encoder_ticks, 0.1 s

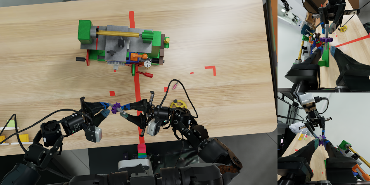R joints 4 31 -38 97 -13 23 41, 219 51 283, 21 96 19, 82 -28 49, 12. L joints 8 -81 20 116 2 -20 -28, 233 100 273, 33 -85 -42, -71 6 -70, 21. Camera 175 0 1470, 8 -1 -100, -9 -100 0
2088,2399,1614,3152,1897,2315,2516,12,2136,1126,2280,3373,2072,1816,1727,21

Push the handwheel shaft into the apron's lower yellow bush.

2088,2400,1614,3152,1897,2315,2516,0,2168,1077,2274,3377,2049,1865,1710,22
